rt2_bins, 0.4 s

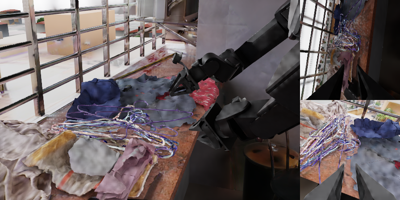R 410 -41 152, 75 20 -63, 33 -94 10, 29. L 261 268 147, 75 -44 -49, -60 -14 -79, 33. Camera 132 1018 492, 31 -90 -32, -95 -32 0

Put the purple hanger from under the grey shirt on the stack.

0 114 95 139 146 123 140 180 128 128 128 128 128 128 168
